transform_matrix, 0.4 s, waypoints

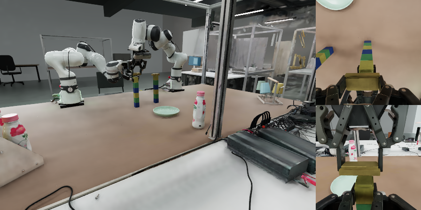R 324 -111 210, 96 0 -27, 0 -100 0, 32. L 334 -105 257, -24 1 -97, -2 -100 0, 63. Camera 1441 -610 386, -81 51 -29, 53 85 0
right matrix: 0.272 0.000 0.962 0.324 0.000 -1.000 0.000 -0.111 0.962 -0.001 -0.272 0.210; gripper: 0.032
left matrix: 0.970 -0.015 -0.244 0.334 -0.014 -1.000 0.007 -0.105 -0.244 -0.003 -0.970 0.257; gripper: 0.063

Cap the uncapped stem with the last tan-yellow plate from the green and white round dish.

right matrix: 0.288 0.006 0.958 0.324 0.003 -1.000 0.005 -0.111 0.958 0.002 -0.288 0.206; gripper: 0.000
left matrix: 0.970 -0.006 -0.244 0.333 -0.007 -1.000 -0.001 -0.108 -0.244 0.003 -0.970 0.257; gripper: 0.022
